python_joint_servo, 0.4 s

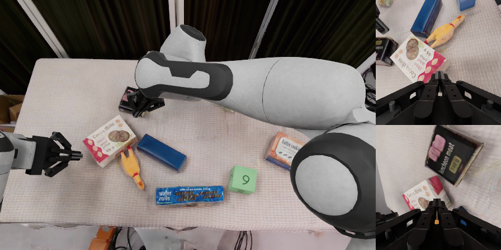R joints -7 44 42 -102 10 135 -39, 523 161 101, -28 50 -82, 14 -82 -55, 1. L joints -20 0 47 -154 -53 134 126, 373 327 101, 19 -56 -81, -96 9 -28, 1. Camera 180 2 852, 38 -1 -93, 4 -100 2
right.servo_j([-0.126, 0.774, 0.732, -1.778, 0.174, 2.365, -0.685])
right.gripper.move(0.001)
left.servo_j([-0.352, 0.005, 0.816, -2.681, -0.932, 2.334, 2.202])
left.gripper.move(0.001)

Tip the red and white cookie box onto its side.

right.servo_j([-0.095, 0.769, 0.712, -1.763, 0.129, 2.334, -0.632])
right.gripper.move(0.000)
left.servo_j([-0.361, 0.027, 0.827, -2.670, -0.946, 2.318, 2.219])
left.gripper.move(0.000)
